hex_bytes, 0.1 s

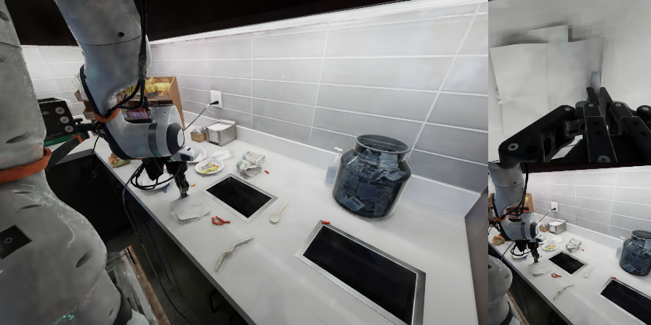R -248 467 583, 0 100 1, -55 -1 84, 8. Camera 515, -1 49 87, 100 2 0

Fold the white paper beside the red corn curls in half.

7FD7917B3800800800FEE
